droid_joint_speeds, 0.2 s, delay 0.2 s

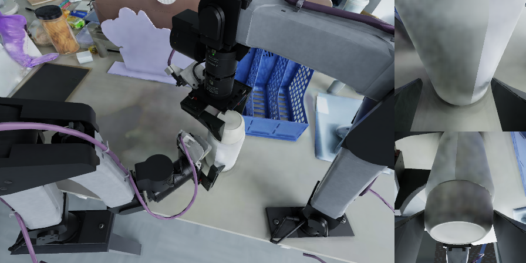R joints 49 104 103 -90 1 -1, 190 -90 182, 0 -2 -100, 78 -63 1, 83. L joints -75 109 21 81 -23 -2, 169 -61 60, 62 -78 -10, -78 -62 0, 87. Camera -85 -5 555, 56 -3 -83, -3 -100 2

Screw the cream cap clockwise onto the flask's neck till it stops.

[-0.01, -0.01, -0.01, 0.01, 0.00, -0.01, 0.52, 0.00, -0.50, 0.09, -0.50, -0.04, 0.05, 0.00]
